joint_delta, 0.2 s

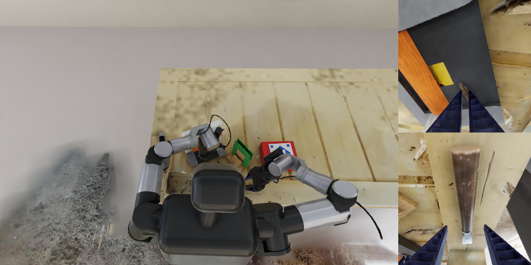R joints -41 -90 54 -122 -99 53 32, 258 -221 69, -2 34 -94, -100 -7 0, 54. L joints -90 22 -83 -61 79 77 110, 448 34 35, 11 9 -99, -99 -10 -12, 11. Camera -134 11 1269, 51 3 -86, 2 -100 -2

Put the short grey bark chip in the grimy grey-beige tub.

R500500500500500500500501 L487505504489506516495489
